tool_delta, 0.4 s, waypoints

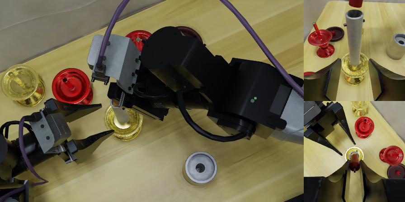R -45 701 179, -77 61 17, 23 1 97, 16. L -92 818 162, 88 3 47, 47 -2 -88, 49. Camera 958, 0 97 23, 100 0 0

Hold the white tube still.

R499502501499501500485 L499501500499499500501
